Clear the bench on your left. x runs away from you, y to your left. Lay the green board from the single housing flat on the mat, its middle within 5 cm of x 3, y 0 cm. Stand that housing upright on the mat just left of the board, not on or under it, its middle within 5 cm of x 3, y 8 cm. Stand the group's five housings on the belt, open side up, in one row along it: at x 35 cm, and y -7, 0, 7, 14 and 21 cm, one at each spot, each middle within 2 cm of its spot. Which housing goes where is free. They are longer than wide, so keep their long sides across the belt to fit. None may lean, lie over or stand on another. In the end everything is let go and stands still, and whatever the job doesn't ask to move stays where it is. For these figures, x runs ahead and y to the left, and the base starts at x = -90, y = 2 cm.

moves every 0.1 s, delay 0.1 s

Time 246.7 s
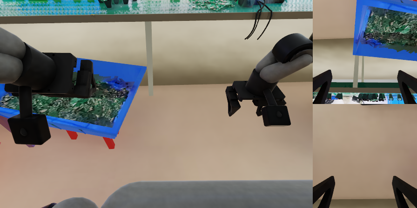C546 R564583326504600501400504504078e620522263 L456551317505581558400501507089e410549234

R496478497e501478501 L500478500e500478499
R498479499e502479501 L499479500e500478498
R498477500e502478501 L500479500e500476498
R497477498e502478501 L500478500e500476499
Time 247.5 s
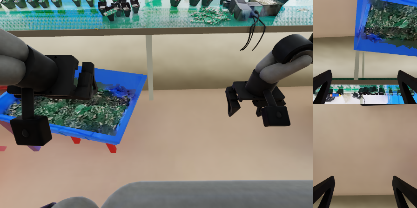C546 R564585322504600500400504504078e621523261 L456551314504581559400501506089e411549232

R498478499e502479501 L499478500e500477498
R498477500e502478501 L501479500e500475498
R497478498e502478501 L501478500e500476500
R497477498e502478501 L499477500e500478500
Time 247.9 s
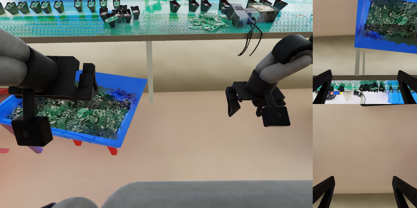C546 R562587323504600500400504503078e620525262 L454553314503581559400501505089e410552231

R498478499e502479501 L499479500e500478498
R499477500e502478501 L500479500e500476499
R498478498e502477501 L500478500e500476500
R498479498e502479501 L499478500e500477498
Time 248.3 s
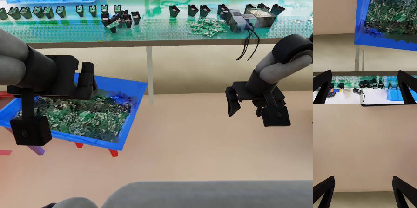C546 R565585324504600500400504504078e621523263 L456552316504581558400501506089e411550234

R498477499e502478501 L501479500e500475498
R497477498e502478501 L501478500e500476499
R497478498e501478501 L499477500e500477500
R498479499e502479501 L499478500e500478499
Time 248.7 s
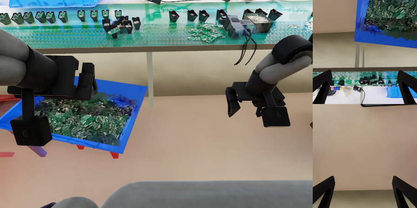C546 R563585322504600500400504504078e619524260 L454552315504581559400501506089e409550233

R498477499e502478501 L501479500e500476499
R498476499e502477501 L501477500e500476499
R498478499e502479501 L499478500e500477498
R499477499e502478501 L500479500e500475498
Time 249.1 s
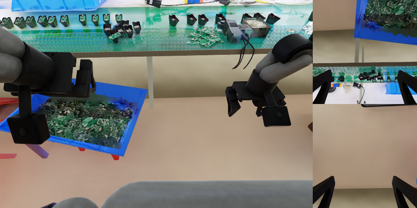C546 R566584325504600501400504503078e623523263 L458551315504581558400501506089e414550233

R498478499e502477501 L501478500e500476499
R497478497e502478501 L500477501e500477500
R498478499e502479501 L499478500e500478498
R499476501e502477501 L500479500e500476498
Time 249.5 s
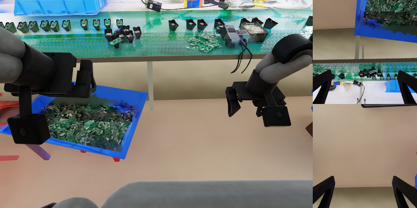C546 R560584324504600501400504502078e617523263 L452551314503581558400501505089e408550231

R497478497e502477501 L501479500e500476499
R498478499e502479501 L499480500e500477498
R499476501e503478501 L500478500e500475498
R497478497e502478501 L501478500e500475499
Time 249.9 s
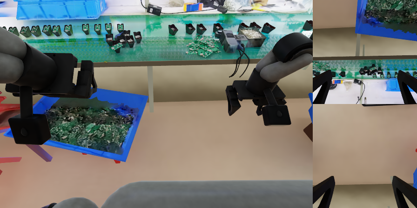C546 R563588324504600500400504504078e620526262 L455555315504581558400501506089e410553233

R496477497e502478501 L500476500e500477499
R498478499e502479501 L499478500e500477498
R498477499e502477501 L500479500e500476499
R497477498e502477501 L501479500e500476500
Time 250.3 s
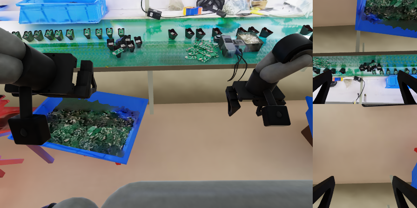C546 R563587324504600500400504504078e620526263 L455554316504581559400501506089e410552233

R499478499e502479501 L500480500e500477499
R499476500e502478501 L500479500e500475498
R498479497e502477501 L501478500e500476499
R497482497e501481501 L500481500e500481499
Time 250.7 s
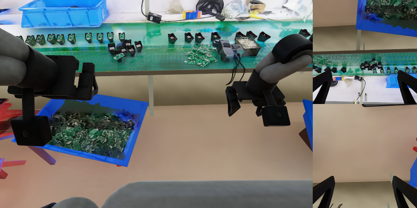C546 R563587327504600500400504504078e620527265 L456554319504581558400501506089e410553237

R498489500e502490501 L499489500e500489498
R498493500e502495501 L501495500e500493499
R498498498e502498501 L499496501e500497499
R498500498e502500500 Le500499499
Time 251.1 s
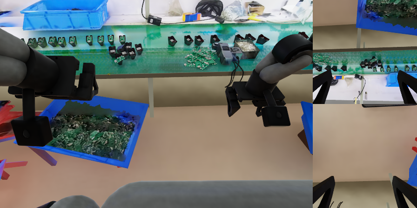C546 R564586325504600500400504502078e622525264 L456554315503581558400501505089e412551232

R498499499e501500501 Le500500500
R498498499
R498498499
R499499499
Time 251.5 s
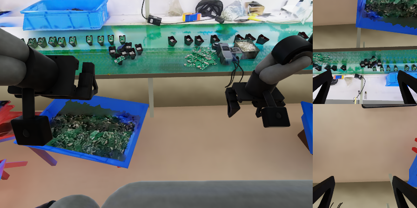C546 R563586325504600500400504502078e622525264 L456553315503581558400501505089e412551232

hold
hold
Le500500500
L500500501e500499501
L499499504499500499500e499498503
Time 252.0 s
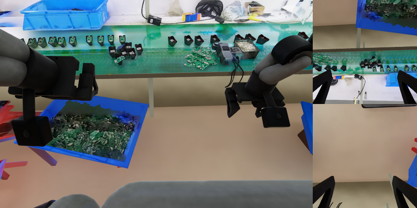C546 R563586325504600500400504502078e622525264 L456554315504581558400501505089e412552232

L499499507499499498500e498498505
L498500509499499498500e498498507
L498498511499499498500e498497509
L498498512498498497500e497496510
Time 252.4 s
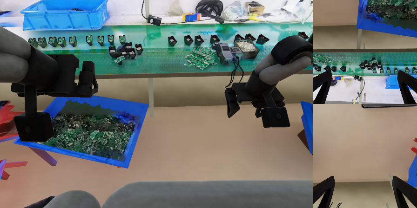C546 R563586324504600500400504502078e622525264 L455555318505583556400504504089e411551234

L498498514498498496500e497495512
L498498516498498497500e497494513
L497497517498498497500e496492515
L497496518497498496500e496491516
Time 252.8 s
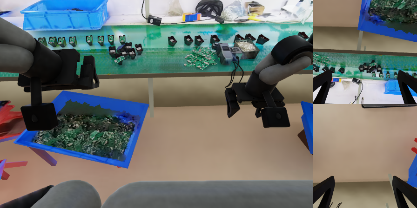C546 R563586325504600500400504502078e622525264 L454556323509585553400509501089e410550238

L497496520497498496500e496490516
L498496520497497497500e497488517
L498496520497497497500e497487516
L497496520496497497500e497486516
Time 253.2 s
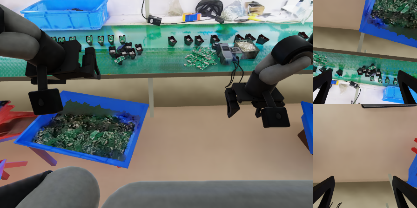C546 R563586324504600500400504502078e622525264 L453557331513587547401516497089e409546245

L497497520496497497500e497485517
L497496520496496497500e498484516
L497495520496496498500e498482515
L496496519496496498500e499480515
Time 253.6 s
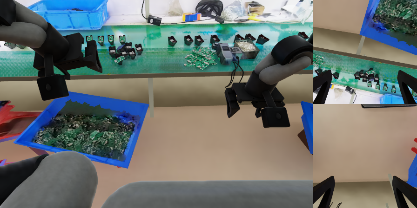C546 R563586324504600500400504502078e622525264 L452558338515590540403521491089e408540251

L496497517496495499500e499480513
L495497516495494499500e500480512
L495499514494495499500e500478511
L494500512494494499500e500479510
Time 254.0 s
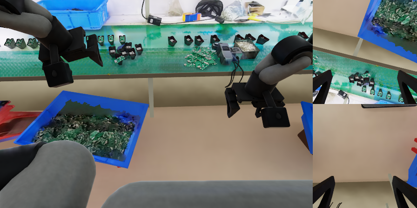C546 R563586325504600500400504502078e622525264 L450558344514593535404521482089e408532255

L494503510494494499500e500479508
L493502507494494499500e500478505
L492497507496493501500e501475503
L492495505497493502500e502475501
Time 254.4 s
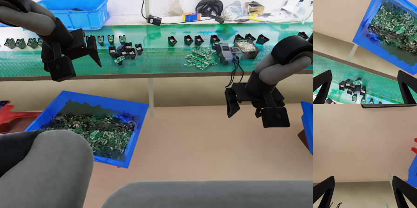C546 R563586325504600500400504502078e622525264 L447563346513596525407520471089e409524257

L493494502497494501500e503476499
L491494501497493501500e504477497
L489496499497492501500e505477495
L486503494495492502500e506477492
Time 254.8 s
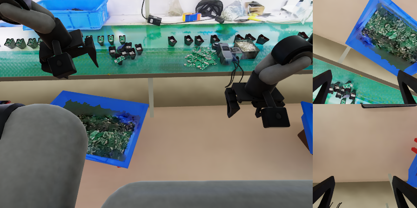C546 R563586325504600500400504502078e622525264 L445564345512597520409518463089e410517256

L485501493497492502500e506479490
L484499492498491502500e506479488
L484499490498492503500e506482487
L485498490498492502500e506485487
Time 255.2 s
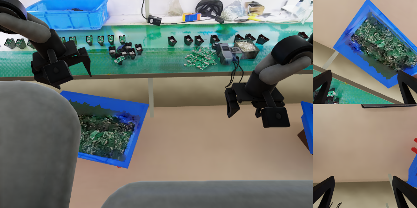C546 R563586325504600500400504502078e622525264 L439568339507599513414512451089e412508252

L486500488498492502500e506486486
L484505485497491502500e506487485
L484505483497492502500e506488484
L483503483498492503500e507489483
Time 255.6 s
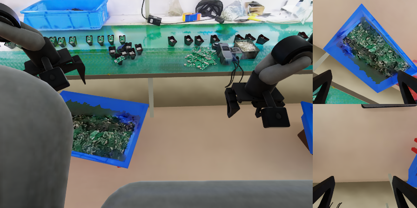C546 R563586325504600500400504502078e622525264 L436572333506600508419509443089e414505247

L484504483499492503500e507490482
L485503483499493502500e506492483
L486503484499493502500e506493484
L486504484499493502500e505494484
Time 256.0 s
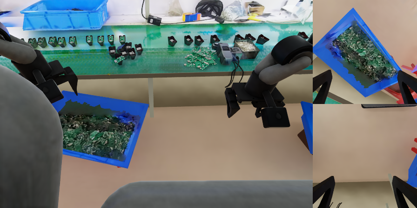C546 R563586325504600500400504502078e622525264 L431576324503600503424504435089e417501241

L488505484499494501500e505495485
L488504485499494502500e505496485
L489504486500495502500e505497486
L491503487500496501500e504497488
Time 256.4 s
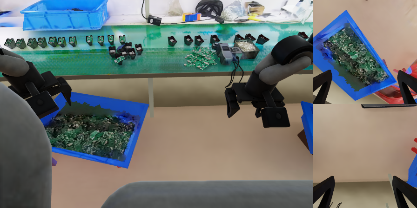C546 R563586324504600500400504502078e622525264 L428580317502600501428502430089e418500237

L492502490500496501500e503498490
L492502491500496501500e503498491
L492503492500496501500e502499493
L494501495500497501500e502499494
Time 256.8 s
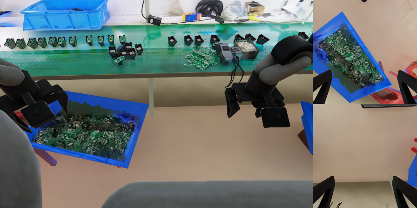C546 R563586324504600500400504502078e622525264 L427582313502600500431501428089e419500234

L494499497e501499496
L495498500e501499498
L496499500
L497500499
